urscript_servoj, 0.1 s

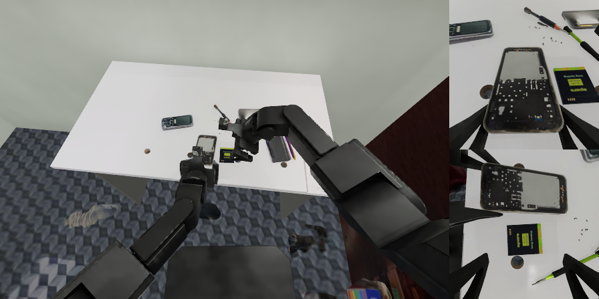R joints -32 8 34 -61 -13 58 48, 556 -7 66, 7 49 -87, 99 -11 2, 86. L joints 2 -11 -39 81 19 30 -16, 520 97 24, 83 -9 -55, -11 -99 0, 72. Torso joints 20. Base. Camera 220 27 632, 50 0 -87, 0 -100 0
servoj([-0.5554, 0.1480, 0.5979, -1.0597, -0.2199, 1.0194, 0.8418]) # right
rq_move(35) # right
servoj([0.0309, -0.1957, -0.6867, 1.4109, 0.3290, 0.5191, -0.2797]) # left
rq_move(71) # left
set_torso([0.020])
set_base([0.000, 0.000, 0.0000])

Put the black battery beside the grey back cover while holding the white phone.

servoj([-0.5985, 0.1142, 0.6273, -0.9991, -0.2132, 1.0510, 0.8257]) # right
rq_move(36) # right
servoj([0.0432, -0.1991, -0.6807, 1.3976, 0.3373, 0.5165, -0.3130]) # left
rq_move(77) # left
set_base([0.000, 0.000, 0.0002])
